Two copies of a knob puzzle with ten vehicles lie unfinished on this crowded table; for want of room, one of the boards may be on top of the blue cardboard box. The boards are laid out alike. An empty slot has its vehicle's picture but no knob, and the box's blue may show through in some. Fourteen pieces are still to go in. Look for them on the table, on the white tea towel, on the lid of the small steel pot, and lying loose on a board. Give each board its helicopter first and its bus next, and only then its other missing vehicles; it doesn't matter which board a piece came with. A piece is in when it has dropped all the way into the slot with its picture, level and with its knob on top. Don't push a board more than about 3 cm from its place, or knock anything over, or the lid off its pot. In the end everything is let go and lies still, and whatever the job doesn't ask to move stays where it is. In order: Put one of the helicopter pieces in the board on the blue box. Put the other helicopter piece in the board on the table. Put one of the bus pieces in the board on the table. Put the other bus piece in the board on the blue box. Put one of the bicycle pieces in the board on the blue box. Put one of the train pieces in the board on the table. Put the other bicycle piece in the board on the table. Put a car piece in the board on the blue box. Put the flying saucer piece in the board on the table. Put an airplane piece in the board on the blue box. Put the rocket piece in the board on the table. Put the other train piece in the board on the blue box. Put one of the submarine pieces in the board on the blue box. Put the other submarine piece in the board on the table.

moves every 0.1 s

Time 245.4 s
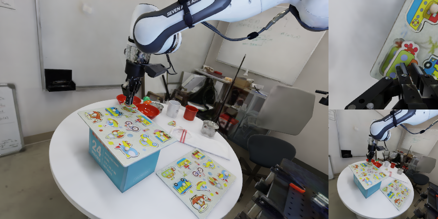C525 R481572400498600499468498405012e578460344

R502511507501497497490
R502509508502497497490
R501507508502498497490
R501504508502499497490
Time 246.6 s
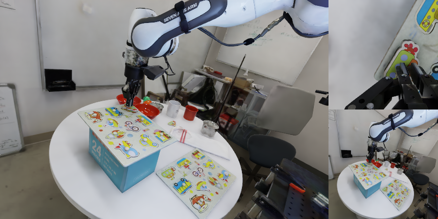C525 R481575402501600500472500404012e577463345

hold
hold
hold
hold
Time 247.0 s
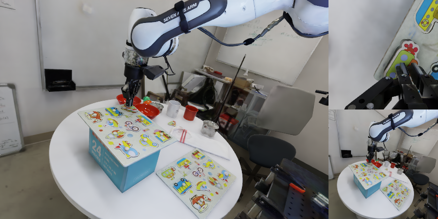C525 R481575402501600500471500404012e577464345

hold
R500502499
R499504500
R499505500
R499505500
R499504500
R499503501
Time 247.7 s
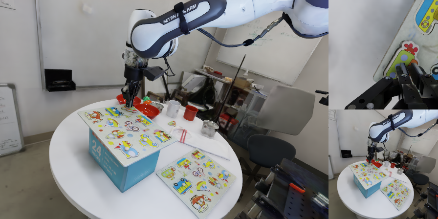C525 R481575401502600500471500404012e576464345

R498503501
R498503501
R498503501
R498504501
R498503502
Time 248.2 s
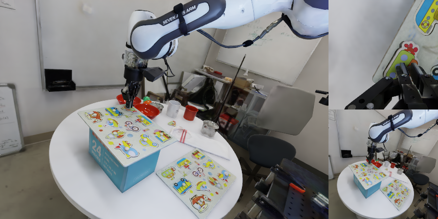C525 R481576401502600499471500404012e576465345

R497503503
R498503502
R499503501
R499503501
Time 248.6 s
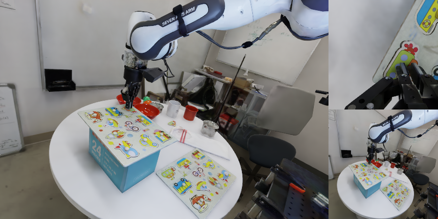C525 R481577401502600499471500404012e576465346

R499501501
R499501501
R499501501
R499501501
R499501501
R499501501
R499501501
R499501501
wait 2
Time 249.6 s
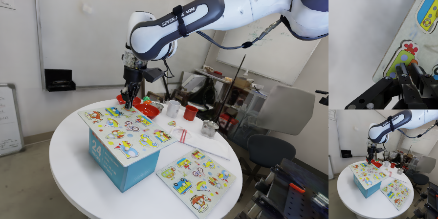C525 R481577402501600500471500404012e576465346

hold
hold
hold
R501501500500499500519
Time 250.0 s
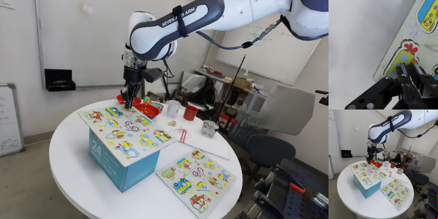C525 R481577402501600500471500404012e576465345

R501501500500499500519
R501501500500499500519
R501500500500499500509
R500498500
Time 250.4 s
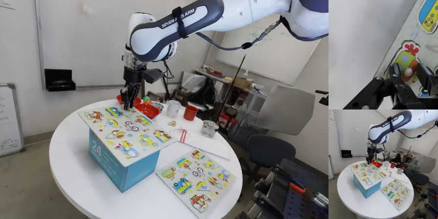C525 R481578402501600500471500404031e576466346

R500498500
R500498500
R500498500
R500498500
R500498500
R500498499
R500491499
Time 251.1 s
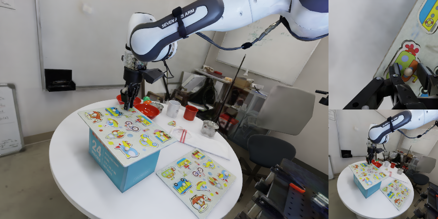C525 R481578402501600500472500404031e576465346

R500485500
R507475505500499502500
R514466510500499503500
R527472517500498504500
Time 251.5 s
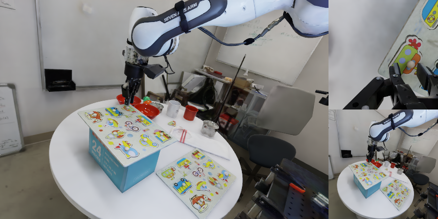C525 R481572405499600502473502404031e578463346

R537481522499498504500
R542491521498499504500
R543500520497499505500
R541505518497499505500
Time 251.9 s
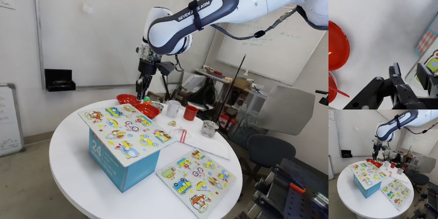C525 R492570416496600504475503403031e584457349

R537506515497499506500
R536506514497498506500
R535506514497498506500
R534506514497499506500
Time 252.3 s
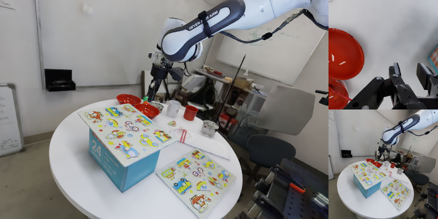C525 R503574424492600505477503403031e590456353

R534507515497499506500
R533508516497499506500
R532508516497499506500
R531510517498499506500
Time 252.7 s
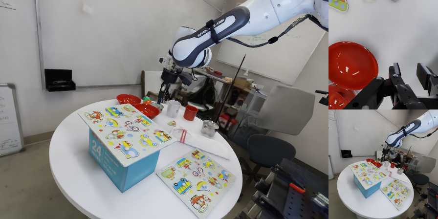C525 R514577432489599505479502402031e596456357

R530511518498499507500
R527513518498499507500
R526516519497499507500
R526518521498499507500
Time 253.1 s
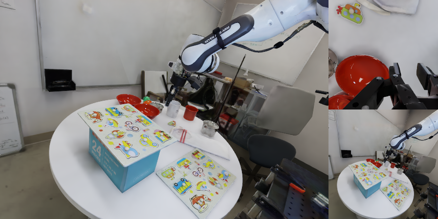C525 R526581440486599505481502402031e602457360

R524519521498499508500
R523520522498499508500
R522521524498499508500
R520520525498499508500
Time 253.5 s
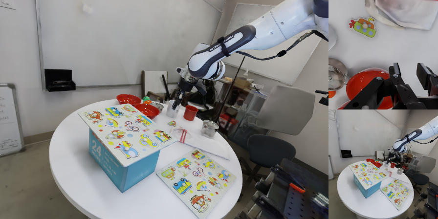C525 R536586447483598505483502401031e608461365

R518522527499499508500
R517524529499499509500
R515525528499500509500
R513529528499500509500
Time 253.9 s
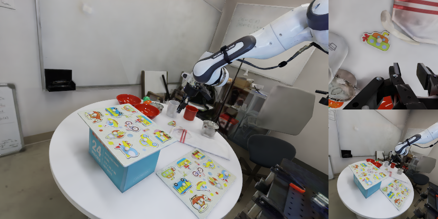C525 R545593454479598505486502401031e613467369

R509530527499500509500
R505528525499500508500
R501525522500500508500
R496516516499501507500
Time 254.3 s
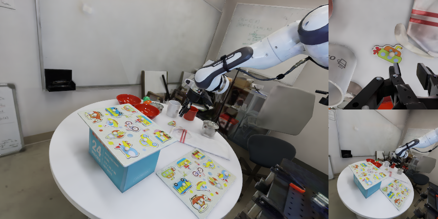C525 R550601460476597505487502401031e617476372

R493514512499501507500
R491512510499501507500
R491512508499501506500
R491512507499501506500
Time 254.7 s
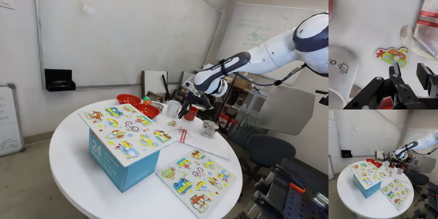C525 R550605462474596505488502401031e617481373

R492511507499502506500
R492510507499502506500
R493510507499502506500
R493510508500502506500
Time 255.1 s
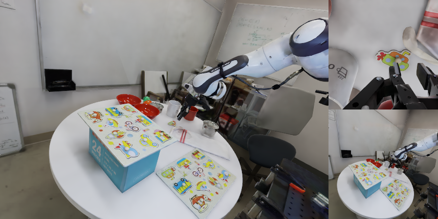C525 R550608463473596505489502401031e617484373

R493507507499502506500
R494504506499502506500
R494501505499502505500
R494500504499502505500
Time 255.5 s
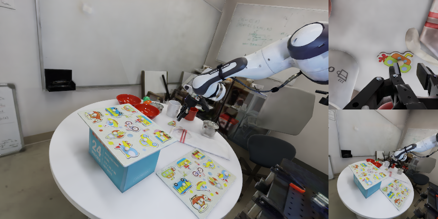C525 R549610464472596505489502401031e617486373

R494499503499502505500
R494500503499502505500
R496500503499502504500
R498501502
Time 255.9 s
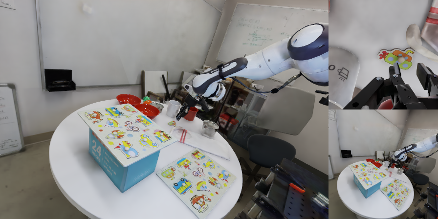C525 R548609464469595505488501401031e617487373

R499501501
hold
hold
hold
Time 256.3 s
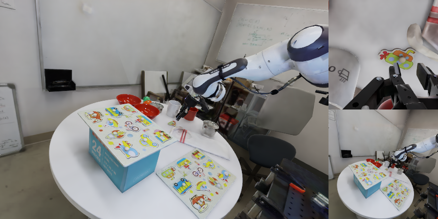C525 R548610464468594505487500401031e618488374

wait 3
R498506501
R496511502
R495513503
R494515503
R494514502
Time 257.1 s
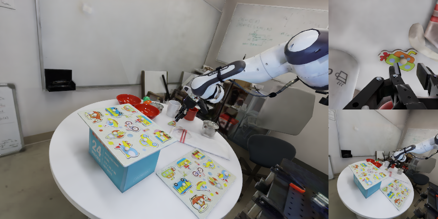C525 R547613465467594505487501401031e617491373

R495513502
R496512502
R498509502
R498509502
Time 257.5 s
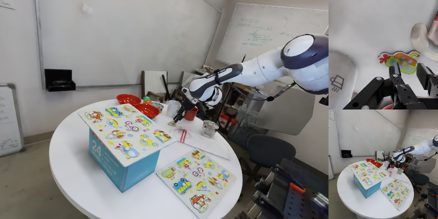C525 R545616465467594505487501401031e616495373

R498509502
R498508502
R499507501
R500505500
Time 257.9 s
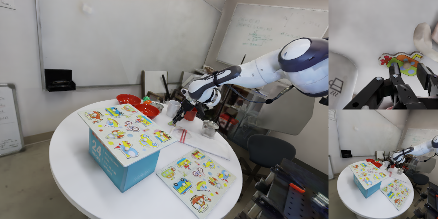C525 R545617466466594506486501401031e615497373

R501503500
R501502500
R502501499
R502501499
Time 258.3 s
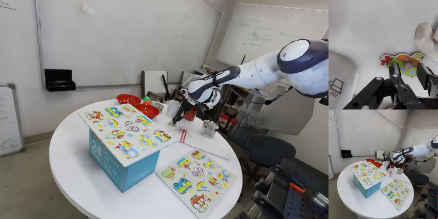C525 R544618466467594505487501401031e614498373

R502501499
R502501499
hold
hold
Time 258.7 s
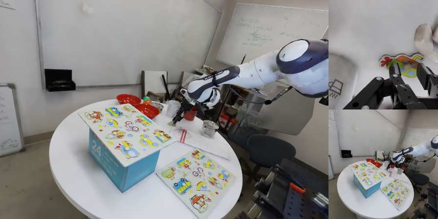C525 R545618466468595505487501401031e614498373

hold
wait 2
R500500499500500500470
R500500499500500500470
R500500499500500500473
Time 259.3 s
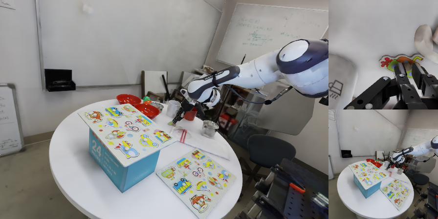C525 R545618466468595505487501401014e614498373

R500500499500500500484
R500500499500500500489
R500500499500500500489
R500500499500500500489
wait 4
R502494499
R504488499
R508475493
R512463487500501500490
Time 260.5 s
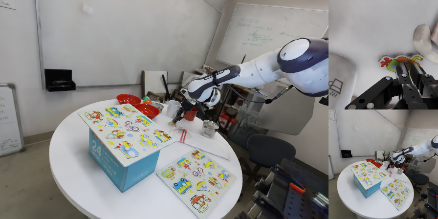C525 R545616465468595505488501401012e615495373

R515452469500502500490
R517446451500503500490
R516451440499503500490
R515457434499503499490
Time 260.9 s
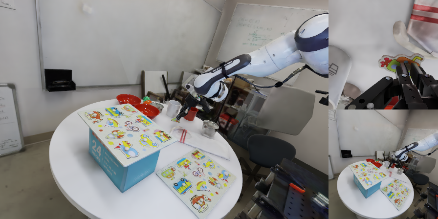C525 R548606457468595506486501401012e619478373

R514462434
R511471448
R510473451
R509473453500503501490
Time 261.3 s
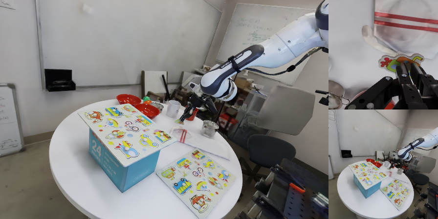C525 R550600443469595505485500401012e621464369

R508472450500503501490
R506475459
R505474458
R504473456501502501490
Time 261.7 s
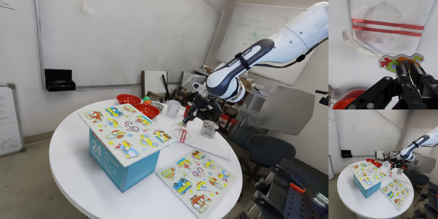C525 R552596431470595505483499401012e622455366

R503473451502502501490
R503476460502502501490
R503475458
R503475457502502501490
